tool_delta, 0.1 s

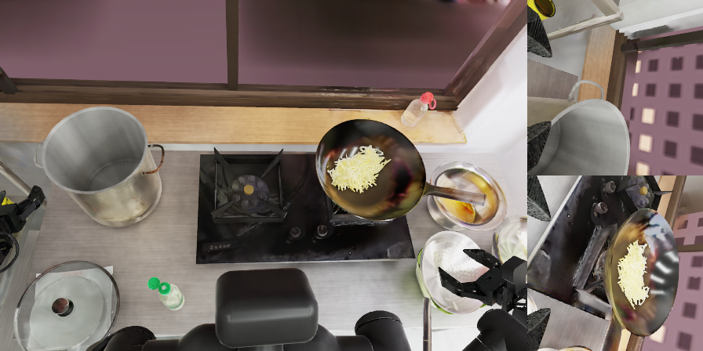R 580 1015 287, -41 58 70, 86 -1 52, 95. L -589 961 434, -18 53 83, 97 -2 22, 74. Camera 1347, 6 89 46, 100 -7 0

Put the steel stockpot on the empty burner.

L507501520499499498501
